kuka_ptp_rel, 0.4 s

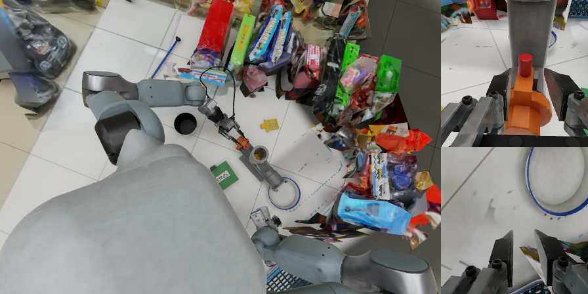R joints 23 69 -138 123 81 -19 53, 231 -212 139, 32 -3 -95, 94 -8 32, 23. L joints 82 -42 -11 -87 -22 -23 48, 292 145 184, 30 -88 -38, -95 -32 -1, 33. Camera 109 29 1191, 8 14 -99, 86 -51 0

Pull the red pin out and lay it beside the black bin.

R: GRIP(23.4)
L: PTP_REL {A1 -1.08, A2 -1.26, A3 0.89, A4 0.26, A5 1.17, A6 0.77, A7 -0.53}
L: GRIP(32.2)
